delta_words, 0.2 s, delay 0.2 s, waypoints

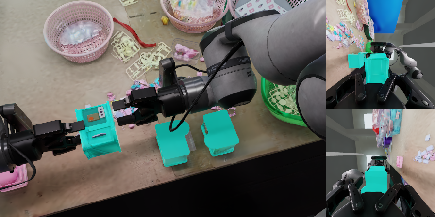R -116 740 332, -96 -1 -27, -1 100 0, 88. L -182 738 289, 96 -1 28, -1 -100 0, 71. Camera 955, 0 90 43, 100 0 0

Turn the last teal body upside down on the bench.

R left 2 up 1 near 4 tipaway 1 close 1 L down 1 tipaway 0 close 40
